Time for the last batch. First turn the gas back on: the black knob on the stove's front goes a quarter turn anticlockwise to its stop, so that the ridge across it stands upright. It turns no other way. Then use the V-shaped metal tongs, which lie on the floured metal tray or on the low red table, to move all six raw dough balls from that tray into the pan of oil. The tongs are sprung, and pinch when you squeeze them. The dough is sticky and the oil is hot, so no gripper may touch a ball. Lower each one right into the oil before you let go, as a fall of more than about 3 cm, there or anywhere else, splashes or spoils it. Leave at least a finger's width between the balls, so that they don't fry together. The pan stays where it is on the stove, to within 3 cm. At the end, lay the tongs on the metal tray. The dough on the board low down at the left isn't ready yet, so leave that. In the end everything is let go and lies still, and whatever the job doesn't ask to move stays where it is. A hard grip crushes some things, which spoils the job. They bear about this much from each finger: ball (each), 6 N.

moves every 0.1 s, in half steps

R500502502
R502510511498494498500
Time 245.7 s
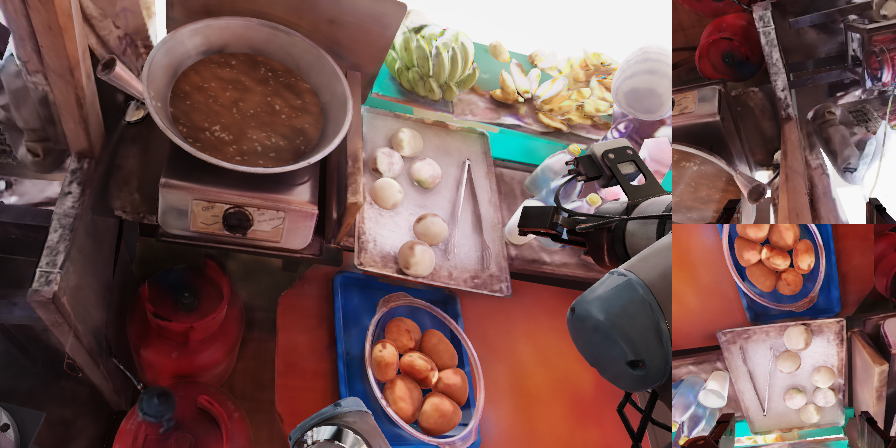C557 R605623327508587548402499520087 L427621364509588547402499521087

R501520523497488493500
R502536541494478489500
R500552559493470482500
R494568578492460478500
R483584594491452472500
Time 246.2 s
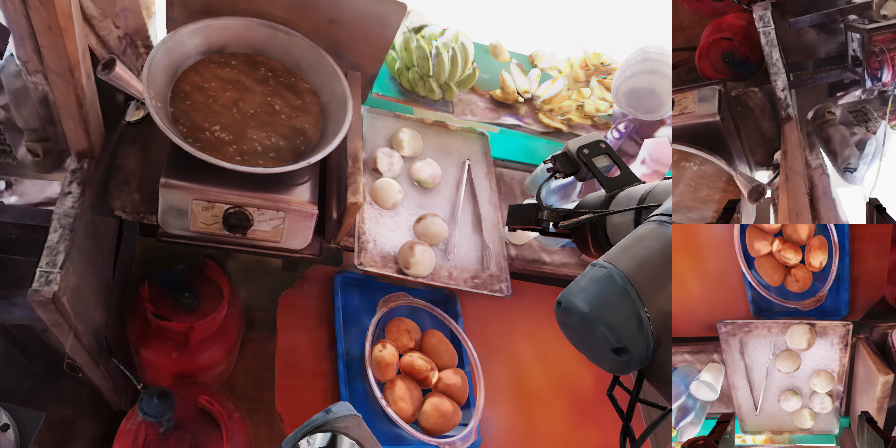C557 R605627333509588547401504510087 L427621364509588547402499521087

R467600610492446468500
R448616624491440463500
R424628632491434462500
R397640636494430458500
R369648635497426456500
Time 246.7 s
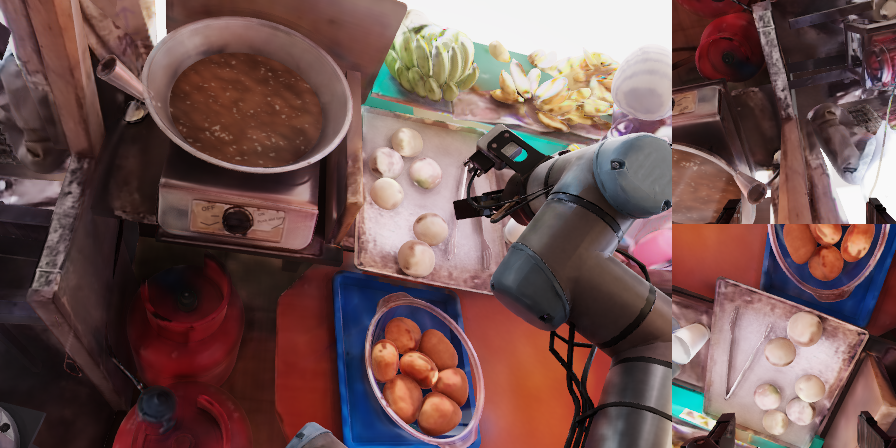C557 R597646353511588546406524476087 L427621364509588547402499521087

R340654625499424453500
R315658609501422453500
R350622578501442464500
R333620560503442464500
R320622541506440462500
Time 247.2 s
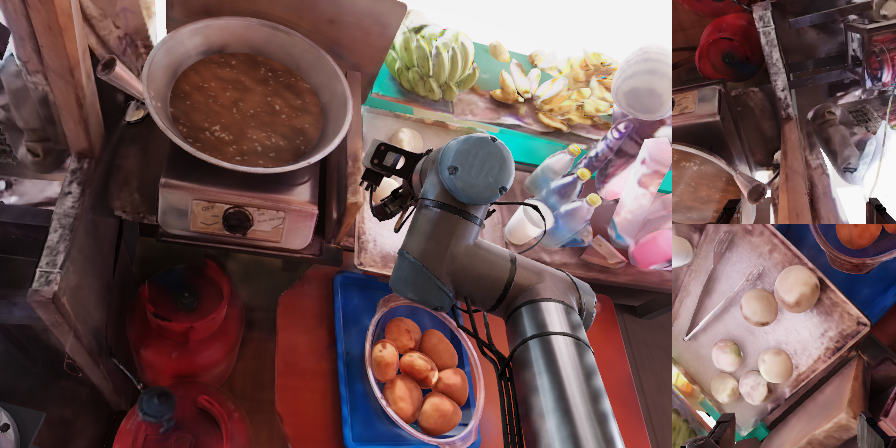C557 R573667368512586550428542446087 L427621364509588547402499521087

R295628526508436461500
R278632506510432459500
R325602495508448469500
R325598477510448469500
R328592461512450472500
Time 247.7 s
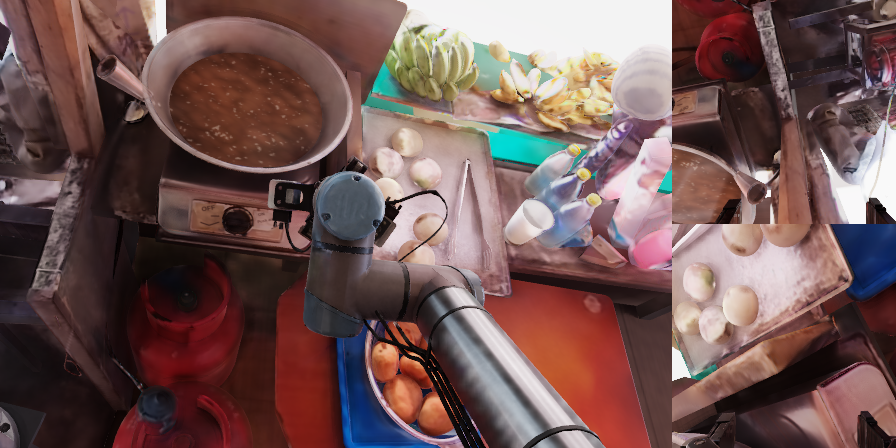C557 R544684370511581558456556430087 L427621364509588547402499521087

R323592446514448470500
R326588432514450470500
R340580423516452473500
R359570420513458476500
R383556425512464480500
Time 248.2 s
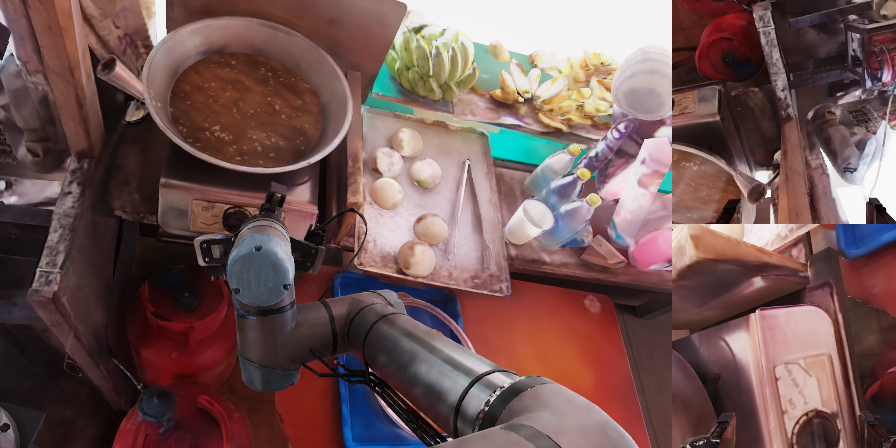C557 R519697360507575566484566427087 L427621364509588547402499521087

R409544435509470484500
R437532450508478489500
R460520467506486493500
R477512481503492496500
R488506489
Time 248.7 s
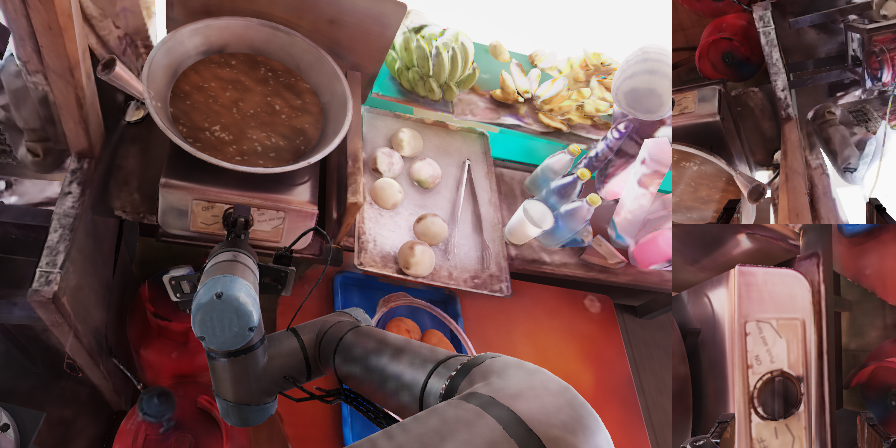C557 R510701354504572569495569428087 L427621364509588547402499521087

R495504495
R498502498
hold
hold
hold
R499504504502500498460
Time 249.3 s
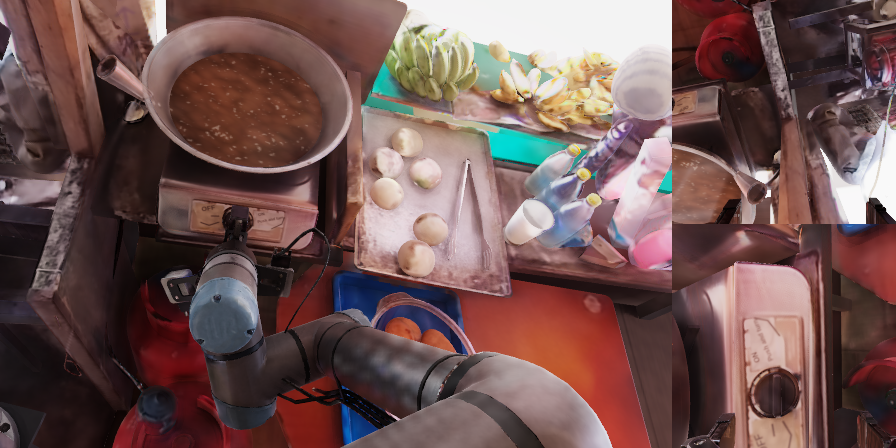C557 R509701353503572569496569428087 L427621364509588547402499521087

R500506508506500499460
R501512516511500498460
R501516525515500499490
R502520529518500500460
R503522533520500500462
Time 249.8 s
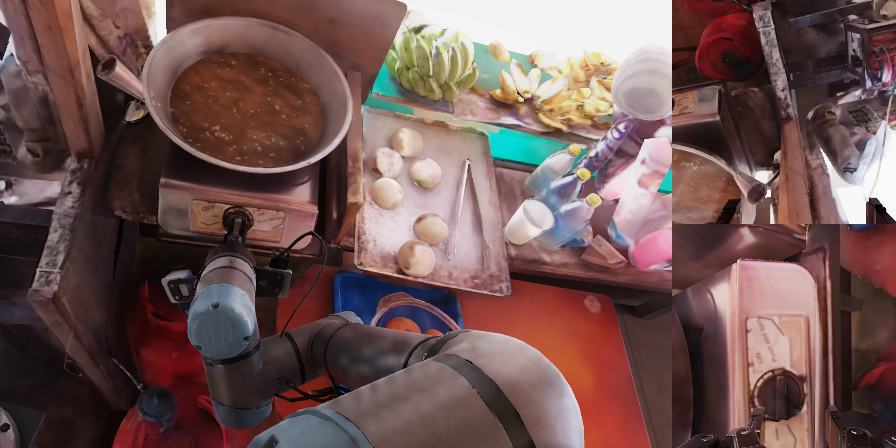C557 R509703356504568573497574432047 L427621364509588547402499521087

R503522535521500498469
R503524535523500499470
R505522538523500499485
R505522538523500499500
R505522538520500500500
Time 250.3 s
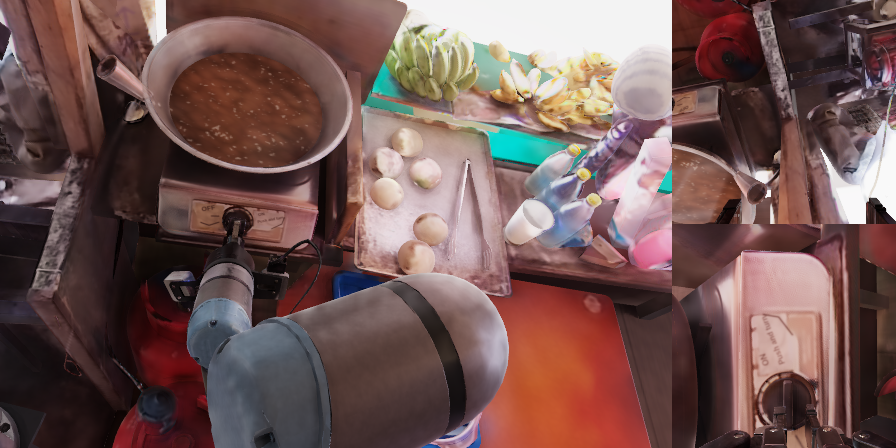C557 R510707361504559581498581441016 L427621364509588547402499521087

R505522536518500500500
R503520535515500499500
R503518533510500500500
R502516529506500499500
R503512525
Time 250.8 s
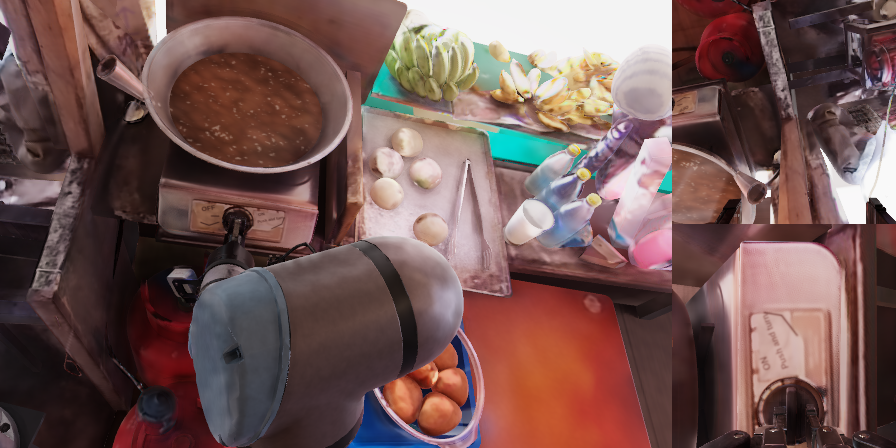C557 R510710366504553585498585447016 L427621364509588547402499521087

R503508517502500500495
R502504513500500500495
R500502508500492488495
R501500506499484473490
R501502504498476459500
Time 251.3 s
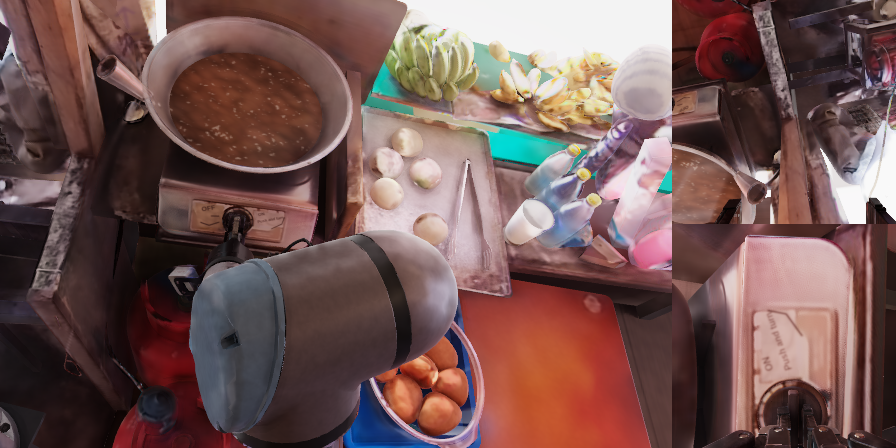C557 R510711367504553585503585447011 L427621364509588547402499521087

R502500502498470451500
R502500502497466446500
R502502500495466444504
R502502500495464442500
R502502500495464442500
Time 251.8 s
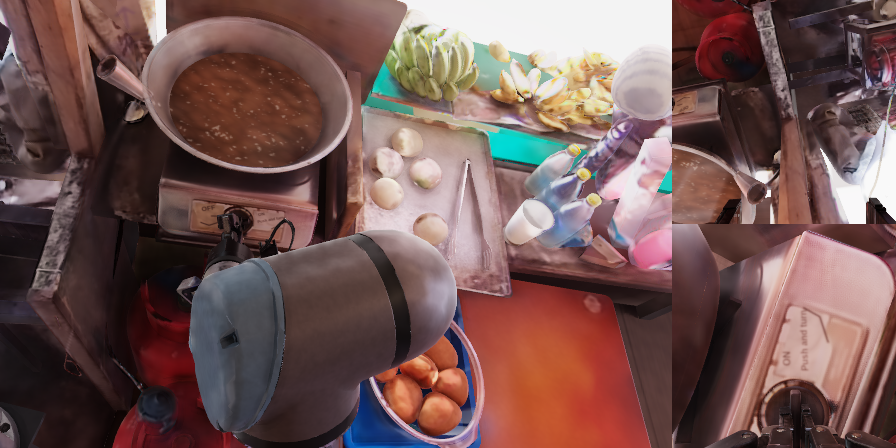C557 R510711367504553585532580449009 L427621364509588547402499521087

R502502500495464442500
R502500502497464442500
R502500502497464442500
R502500502497464442500
R502500502497464442500
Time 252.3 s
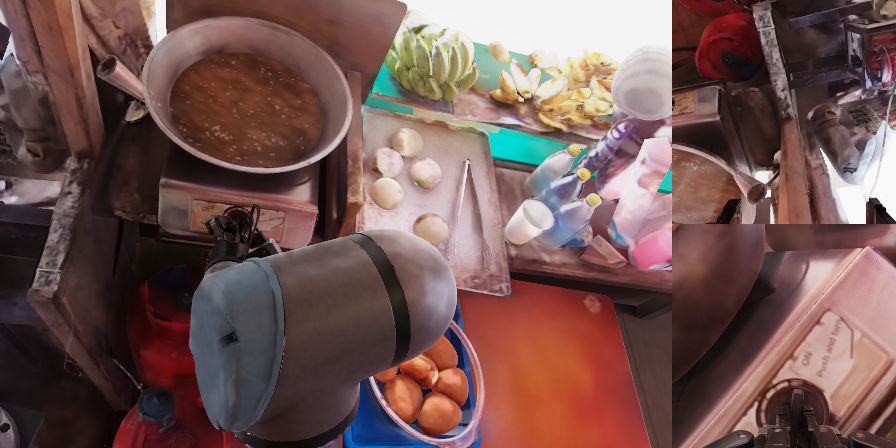C557 R510711367504553585566562458012 L427621364509588547402499521087

R502500502497464442500
R500500502497464442500
R500500502497464442500
R500500502497464442500
R500500502497464442500
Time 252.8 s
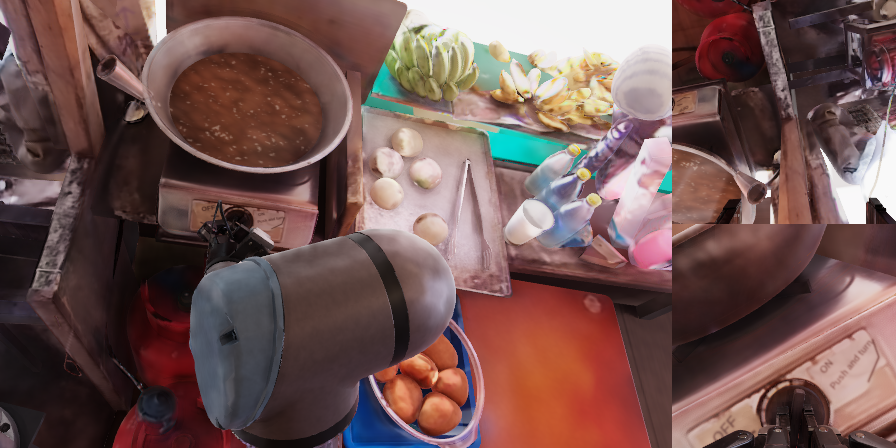C557 R510711367504553585588538472012 L427621364509588547402499521087

R500500502497464442500
R500500502497464442500
R500500502497464442500
R502498502497464442500
R500498502497464442500
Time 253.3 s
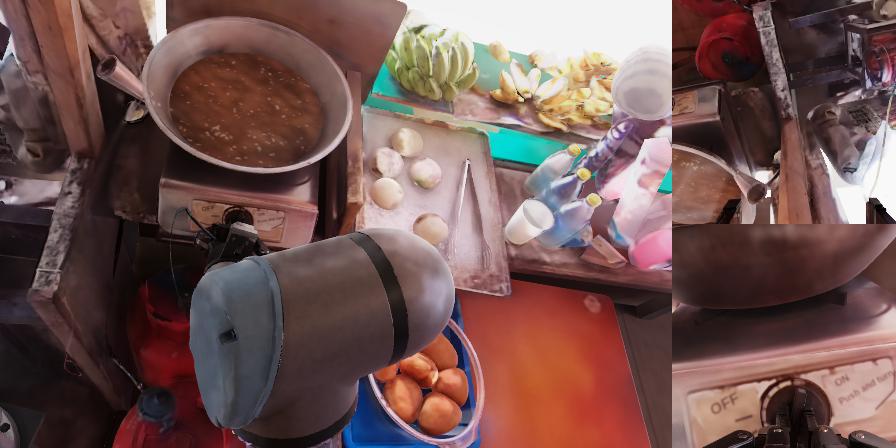C557 R510711367504553585599512488012 L427621364509588547402499521087

R500498502497464442500
R500498502499472457500
R500498502498482471500
R500498502499490484500
R500500502500494492500
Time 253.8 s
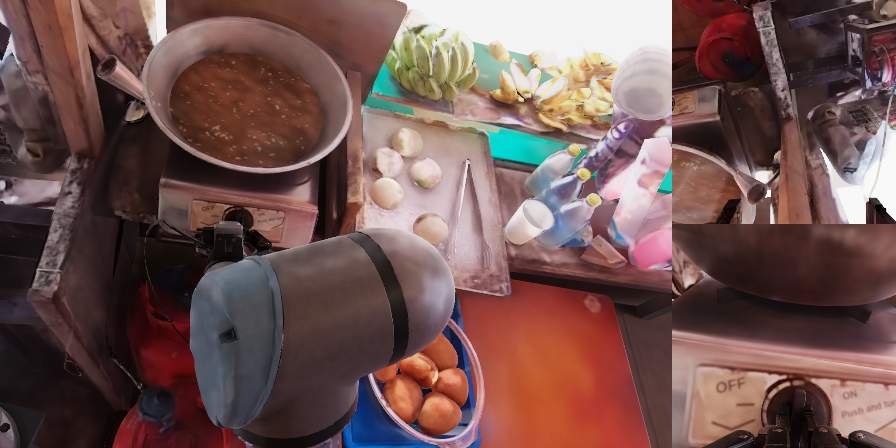C557 R510711367504553585599488502012 L427621364509588547402499521087

R500500502501498496512
R500498502500498498512
R500492492500500500521
R499486484500500500520
R500470461500500502527
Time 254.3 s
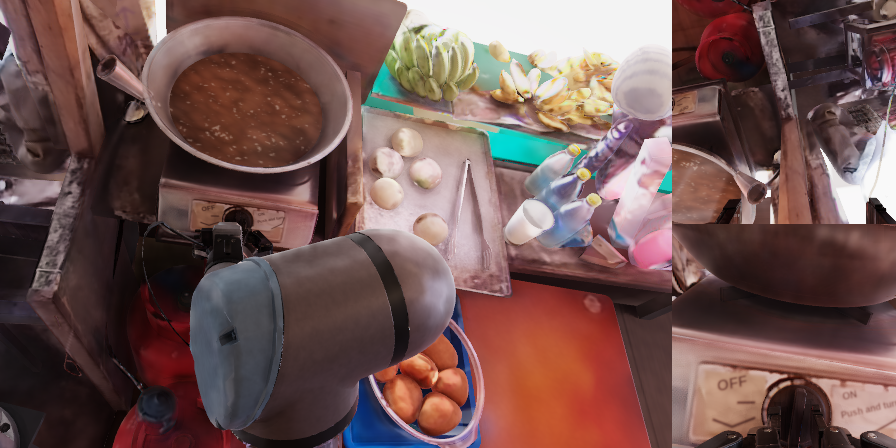C557 R510710366504553585599486504028 L427621364509588547402499521087

R504456442499502504526
R529436449494508511518
R555422462490514518517
R582410486487522526500
R605402505483528533500
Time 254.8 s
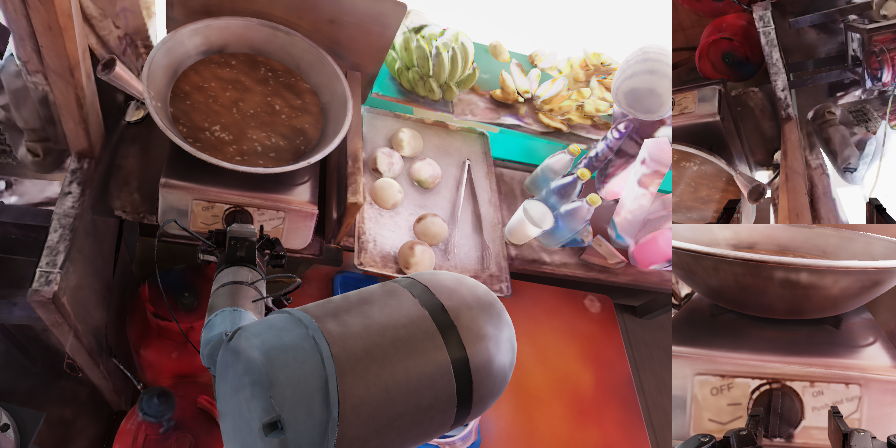C557 R514702360505555583600491500050 L427621364509588547402499521087

R617398516480530537500
R626396524480532539500
R629394526479532541500
R631394527479534541500
R631392529479534543500
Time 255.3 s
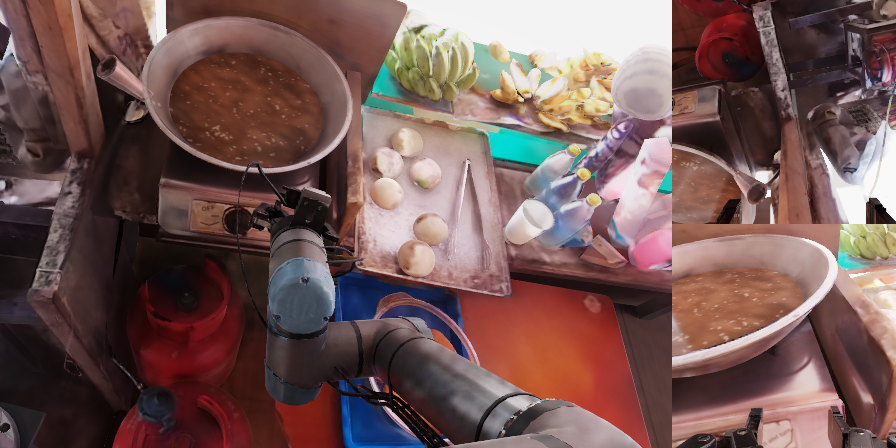C557 R534686364506566575598512483050 L427621364509588547402499521087

R631390529479534543500
R616402524482530537500
R600414520485526532500
R569440512489518522500
R543460509493512515500
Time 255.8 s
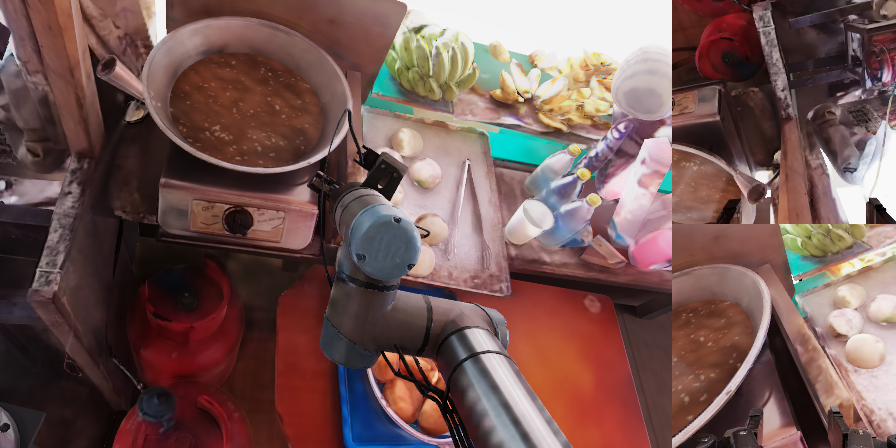C557 R550673367503573568591526467050 L427621364509588547402499521087

R524476505496508507500
R512486502
R508492502
R504494501
R504496501
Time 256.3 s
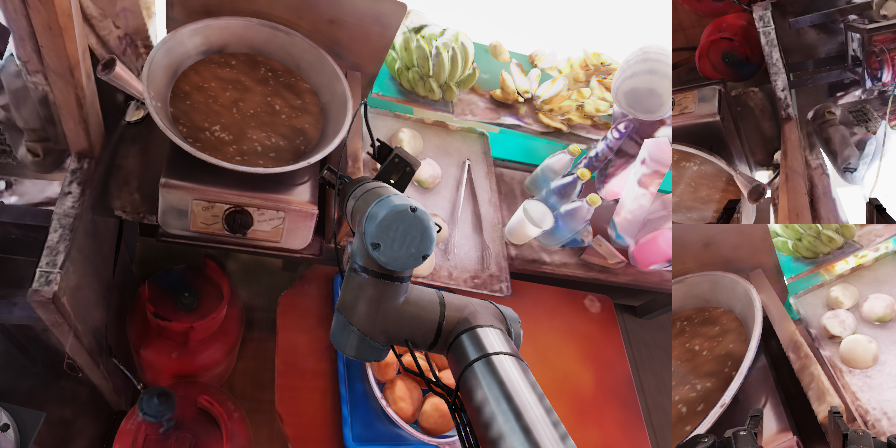C557 R552671368503574567589528465050 L427621364509588547402499521087

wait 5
R500502502
R504502509499502504500
R509502518496508507500
R518502532493516513500
R526502544490524518500
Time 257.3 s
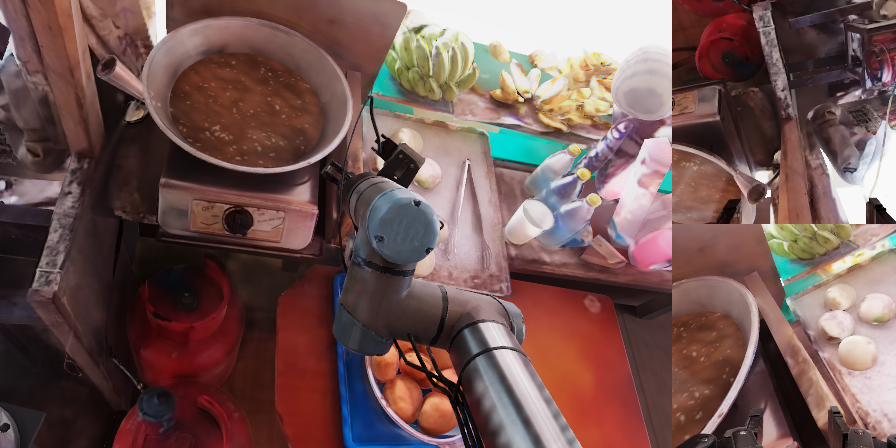C557 R553670370504575566587530461050 L427621364509588547402499521087

R536504556487532522500
R545504568486538528500
R553506578483546531500
R562508588481554535500
R571512594480560539500
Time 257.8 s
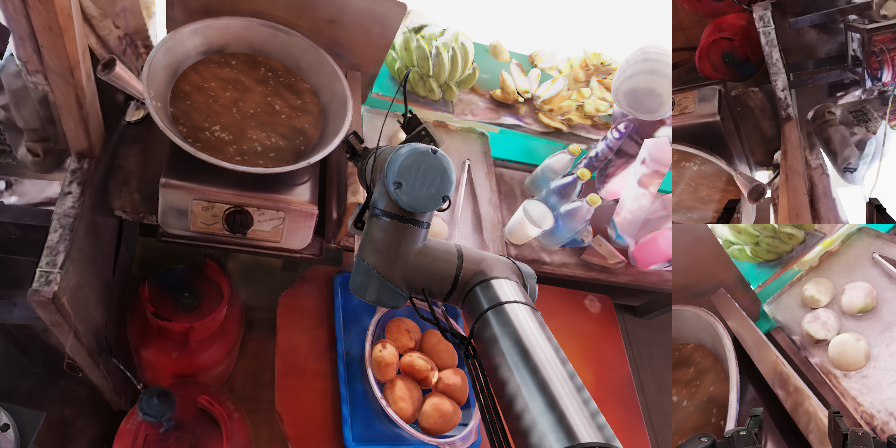C557 R559671379505579560575537445050 L427621364509588547402499521087

R580514600478566540500
R587518605477572542500
R595522607475578542500
R600526608475584542500
R607530605473590541500
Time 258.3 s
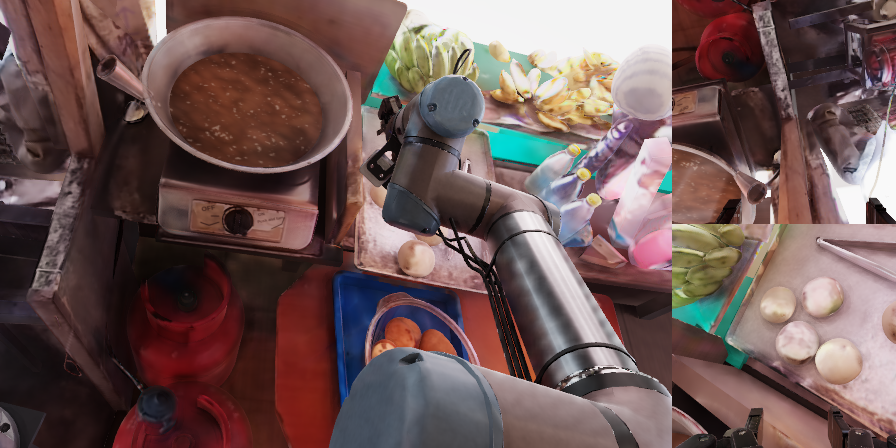C557 R573673396507588547536541416050 L427621364509588547402499521087

R614536603473594541500
R619540598472598539500
R624544593472600537500
R627548587470602535500
R629552579471604533500
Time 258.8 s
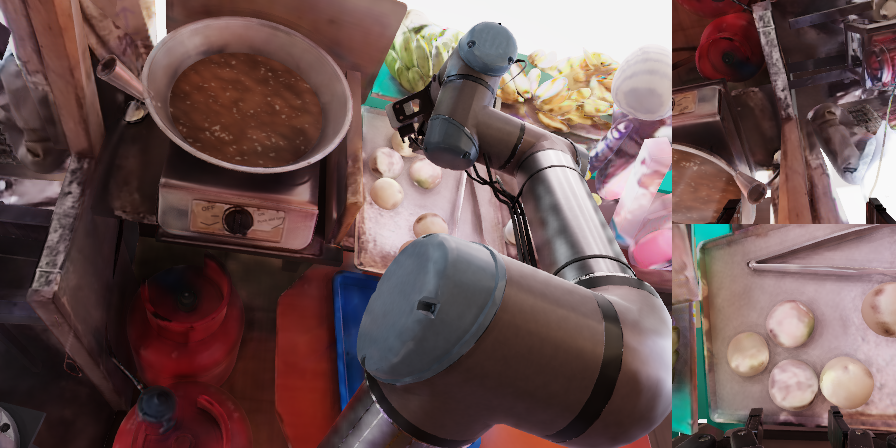C557 R591679411508595529481530407050 L427621364509588547402499521087

R628556571471606531500
R628558561470606527500
R626560552471606523500
R624562544469604520500
R620562533470602516500
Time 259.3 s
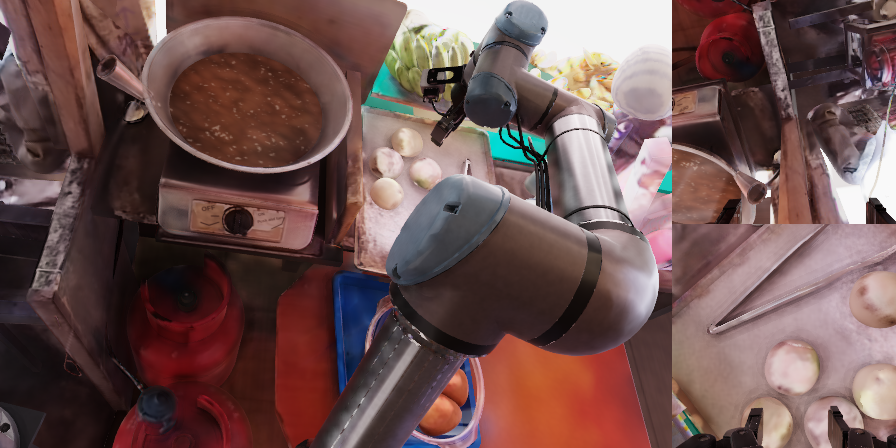C557 R608687420506599512435513425050 L427621364509588547402499521087

R615564525471600514500
R611562516471596511500
R604562509472592509500
R598560501472586507500
R589556496473580505500
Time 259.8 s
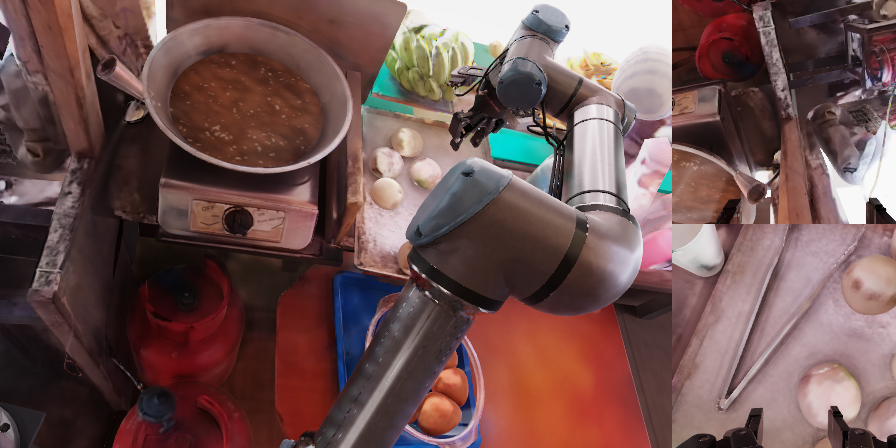C557 R627697424501600494405499469050 L427621364509588547402499521087

R581552492473574503500
R571548490475566501500
R564544488478560500500
R554538486480552500500
R546532487484544499500
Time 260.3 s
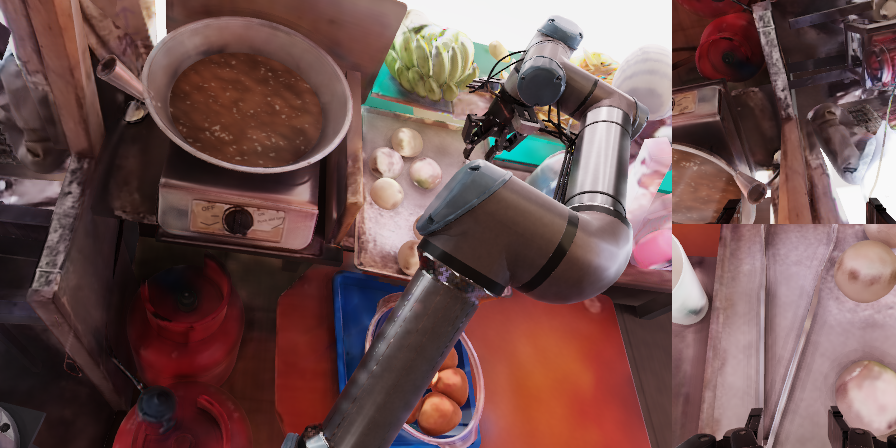C557 R637703423496598483400496503050 L427621364509588547402499521087

R535526489488534500500
R524520491490524500500
R516514493494514499500
R509508496496508499500
R505506497
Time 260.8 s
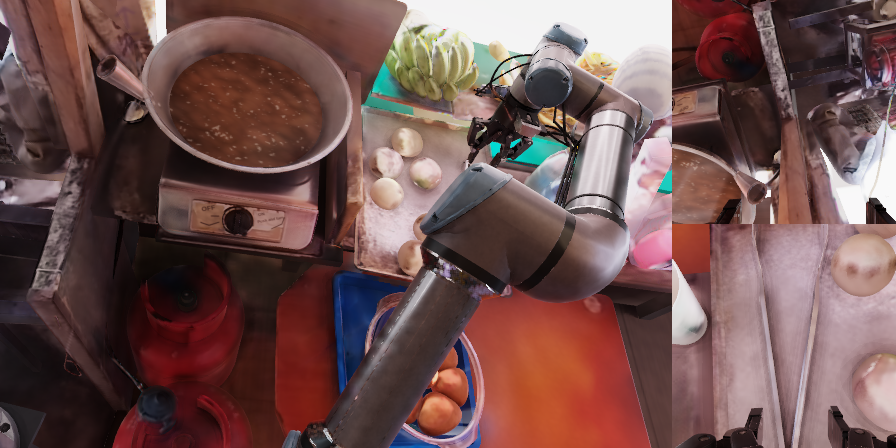C557 R641706422494598479401497515050 L427621364509588547402499521087

R502504498
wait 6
R500504500
R500508498
R500518498
R498526498
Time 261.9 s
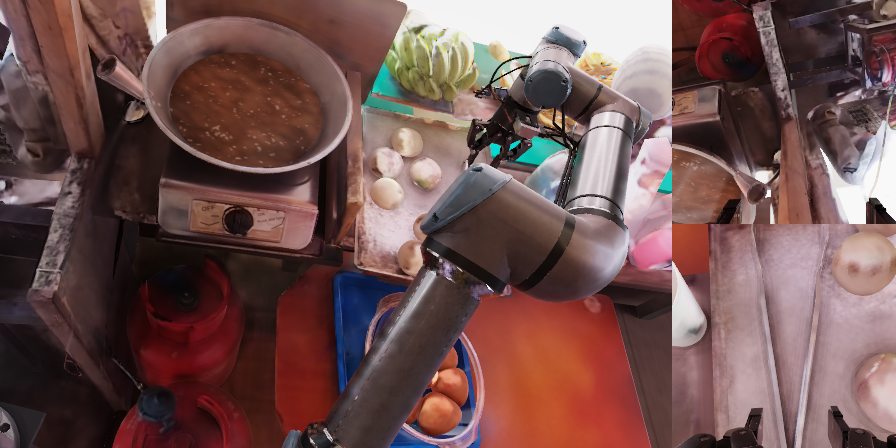C557 R641707421494597478401498516050 L427621364509588547402499521087

R501532496
R501534496
R501536496
R501538496
R501540496
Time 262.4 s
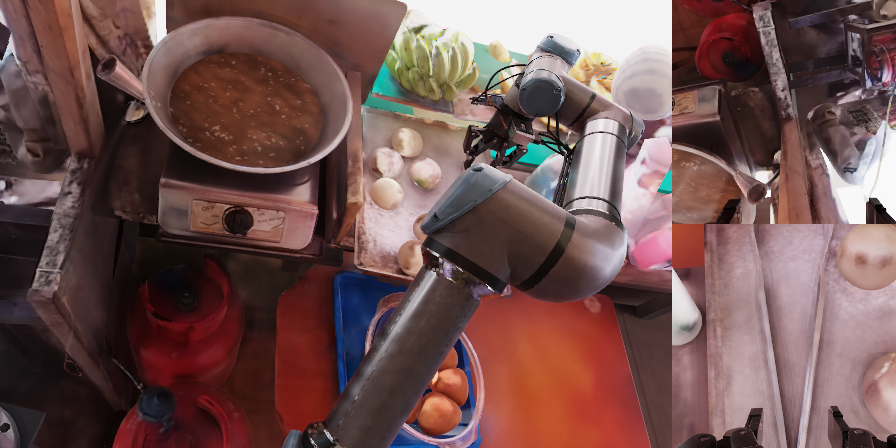C557 R641712421494597479401498516050 L427621364509588547402499521087

R501540496
R499540496
R499538496
R499536494
R499536494
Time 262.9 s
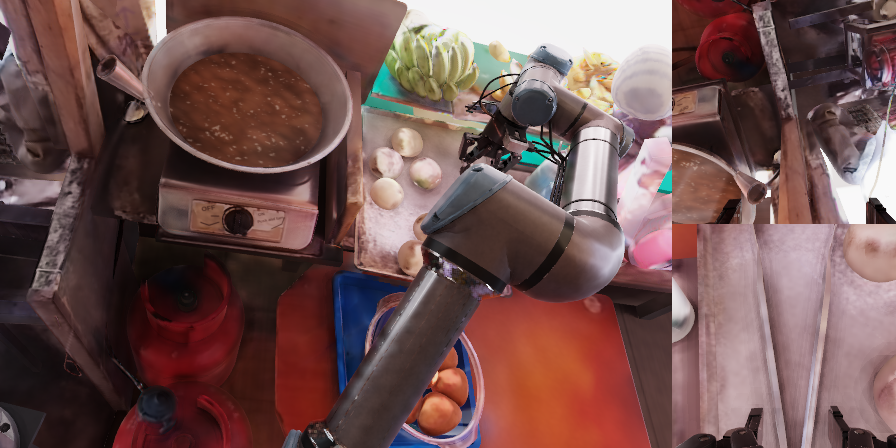C557 R641718420494597479401498516050 L427621364509588547402499521087

R499534494
R497534493
R497530493
R497526493
R499520496
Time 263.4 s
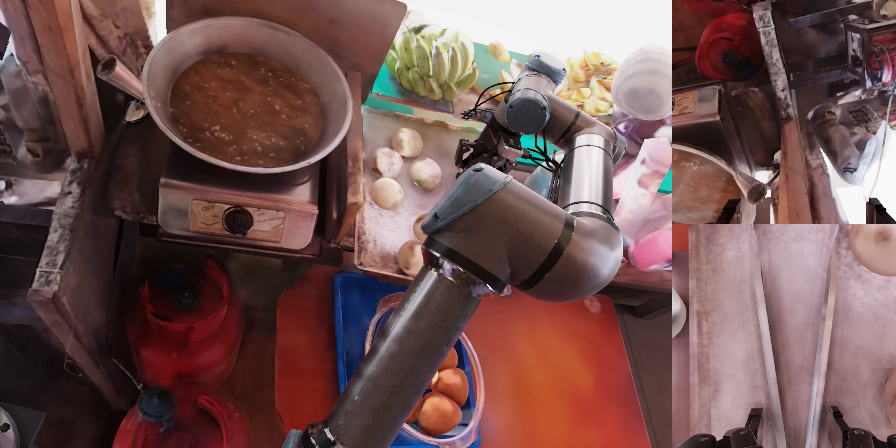C557 R641722419494597479401498516050 L427621364509588547402499521087

R498512498
R500508498500500502474
R500504498500500502474
R500502500500500502474
R500502500
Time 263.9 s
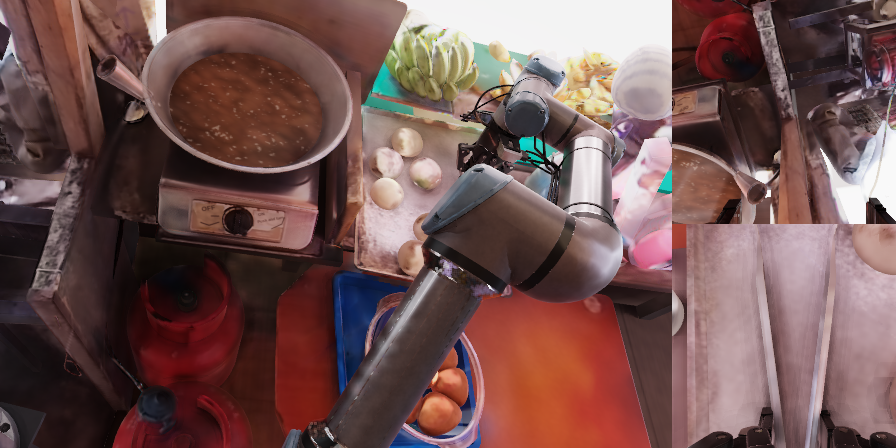C557 R641723419494597478401497516029 L427621364509588547402499521087

R498500500500500500490
hold
R498482500
R498462500
R498426491500504500500
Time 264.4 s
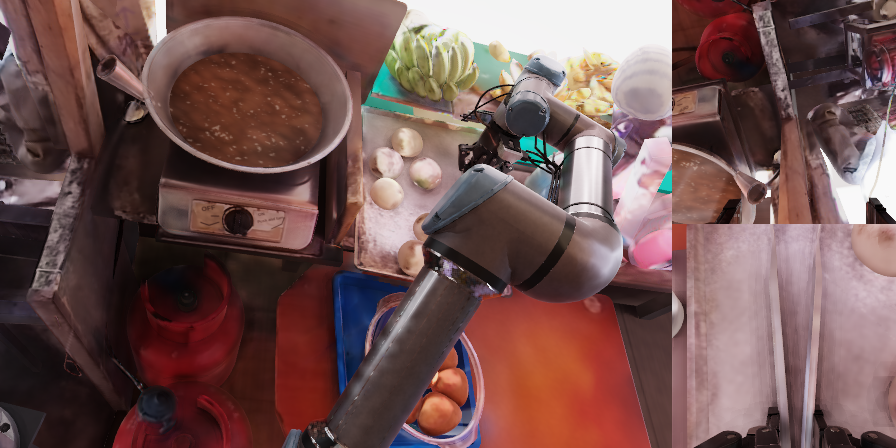C557 R641723418493597478401497516025 L427621364509588547402499521087

R498390487500506500500
R497378456500518500500
R494380427500530500500
R492386398500540500500
R488396379500546502500
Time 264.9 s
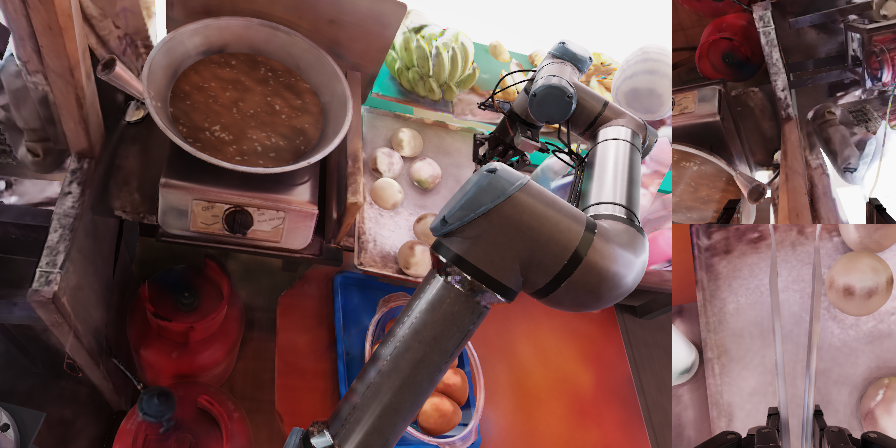C557 R640707411490597478404496527025 L427621364509588547402499521087

R488400367500550502500
R487404363500552502500
R488416377500548500500
R489428394500542500500
R492448427502530500500
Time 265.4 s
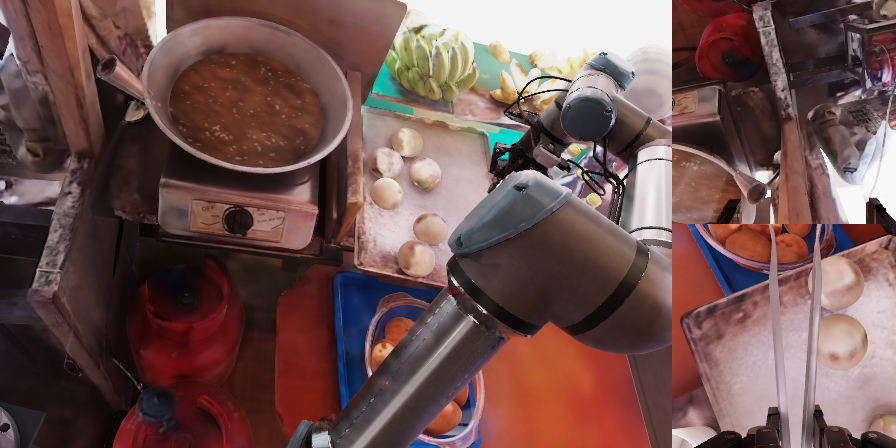C557 R638693392484597481413496550025 L427621364509588547402499521087

R495466454502518500500
R497480475502510500500
R498488487
R499492494
R501494496
